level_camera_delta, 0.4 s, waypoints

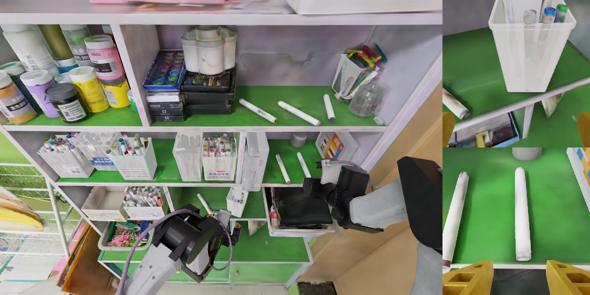R 328 561 431, -2 52 85, 100 1 1, 40. L 16 783 393, 33 42 85, 93 -1 -36, 94. Camera 605, 0 68 73, 100 0 0

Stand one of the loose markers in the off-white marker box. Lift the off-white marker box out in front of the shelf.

R504530534501499500499 L538519561500500500500
